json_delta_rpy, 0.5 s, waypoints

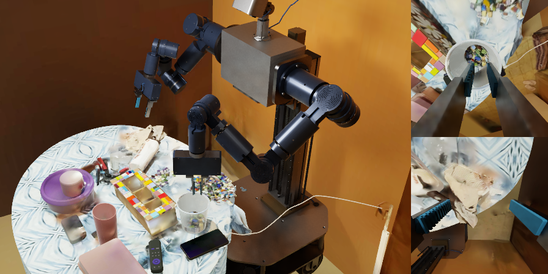R 307 -433 130, 28 -1 -96, -1 -100 1, 91. L 423 203 159, 1 0 -100, -82 57 0, 20. Camera 1127 1303 1279, -46 -69 -56, -83 56 0

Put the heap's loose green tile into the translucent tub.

{"right": {"position": {"x": 0.1, "y": 0.0, "z": 0.1}}, "left": {"position": {"x": -111.1, "y": -57.9, "z": -50.0}, "rotation": {"roll": -0.1, "pitch": 0.3, "yaw": -5.6}, "grip": 0.19}}
